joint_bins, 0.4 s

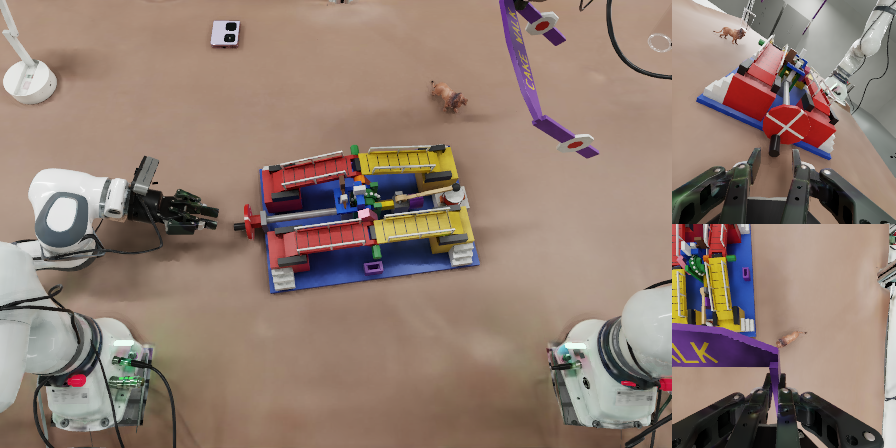R joints -6 12 22 -92 6 107 -81, 613 -325 357, -1 19 -98, 99 10 1, 9. L joints 96 81 -51 -161 39 155 62, 282 302 61, -8 -93 -35, -85 -12 52, 38. Camera -94 15 1027, 35 1 -94, 1 -100 -1

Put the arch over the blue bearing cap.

129 120 133 117 152 134 126 0 128 128 128 128 128 128 128 113
